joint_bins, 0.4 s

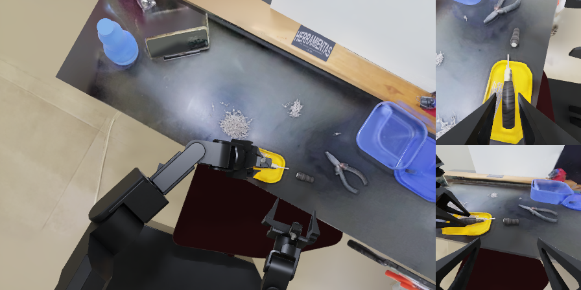R joints 5 6 -1 -105 -5 0 33, 438 -236 60, 93 0 -38, 0 -100 1, 99. L joints 47 2 -39 45 22 -51 -44, 523 -105 25, 11 -63 -77, -99 -17 0, 37. Camera 454 -13 1474, 6 2 -100, 32 -95 0

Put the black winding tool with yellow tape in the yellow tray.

128 128 128 128 128 128 128 252 125 119 143 167 165 128 74 153
